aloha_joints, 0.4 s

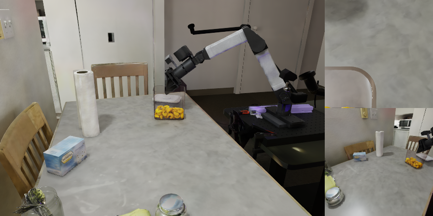R joints -27 122 94 -10 -8 -6, 513 -242 118, 75 -23 -62, -30 -96 -1, 28. Camera 823 933 519, -22 -90 -37, -97 24 -1
[-0.476, 2.128, 1.636, -0.176, -0.143, -0.102, 0.38]

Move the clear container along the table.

[-0.476, 2.127, 1.639, -0.181, -0.144, -0.101, 0.00]
